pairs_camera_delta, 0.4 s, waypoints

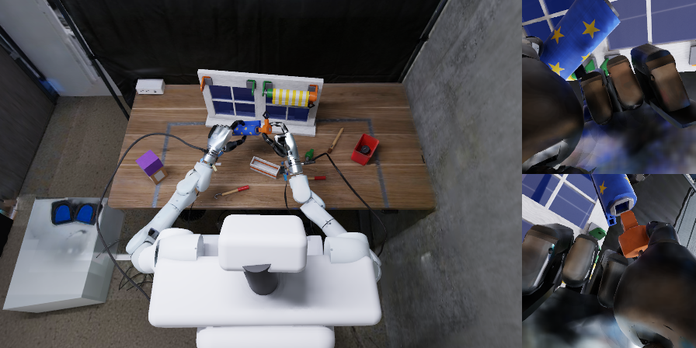R 25 -173 1245, -88 -47 2, -44 81 -40, 36, tips -24 -139 245, -23 -187 246, -5 -142 145, 20 -138 143, 37 -147 131. L -75 -184 1330, 66 -32 68, -16 -95 -28, 41, tips -45 142 232, -45 193 230, -20 155 132, 0 156 130, 15 166 116. Camera 1308, -2 -46 -89

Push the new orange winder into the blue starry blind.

R: position x=-6 y=+0 z=+7 rotation rx=-0.6 ry=+0.5 rz=-0.2 grip=-23 thumb thumb_x=+0 thumb_y=+0 thumb_z=+0 index index_x=+0 index_y=-1 index_z=+0 ring ring_x=+0 ring_y=+0 ring_z=+0 | L: position x=+0 y=+0 z=+0 rotation rx=+0.0 ry=+0.0 rz=-0.1 grip=-26 thumb thumb_x=+0 thumb_y=+0 thumb_z=+0 index index_x=+0 index_y=+0 index_z=+0
